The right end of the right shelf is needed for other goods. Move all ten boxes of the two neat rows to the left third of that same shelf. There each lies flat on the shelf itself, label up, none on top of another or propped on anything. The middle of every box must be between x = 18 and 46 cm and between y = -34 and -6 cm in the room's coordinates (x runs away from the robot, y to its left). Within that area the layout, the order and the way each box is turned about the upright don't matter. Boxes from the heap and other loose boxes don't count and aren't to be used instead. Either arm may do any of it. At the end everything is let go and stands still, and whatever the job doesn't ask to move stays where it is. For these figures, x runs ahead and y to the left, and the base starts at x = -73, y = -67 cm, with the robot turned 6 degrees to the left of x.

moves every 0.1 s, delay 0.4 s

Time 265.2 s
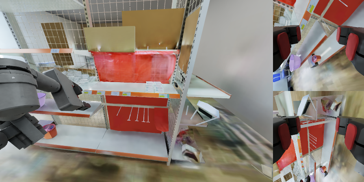C524 R628561287502564577496577436106e655550186 L409574398478555581547578459106e386559324 E500524

L506484518509495499500
L502497504
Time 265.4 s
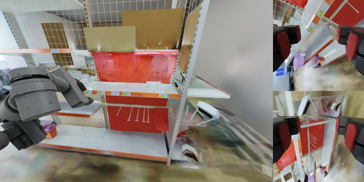C524 R628561287502564577496577436106e654549185 L411568405472545585550582473106e390559325 E500524

hold
L501502500
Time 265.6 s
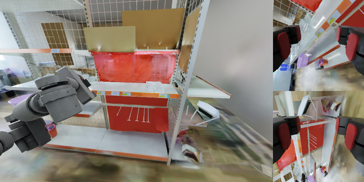C524 R628560287502564577496577436106e654549185 L413561412466534588552585487106e395561326 E500524

L501502500
hold
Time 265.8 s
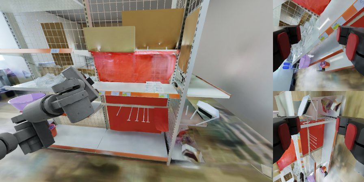C524 R628560287502564577496577436106e654549185 L414559413466533588552584489106e397562326 E500524

hold
B503496495
B506492489
B509488484
B512485482
B513484480
B513484479
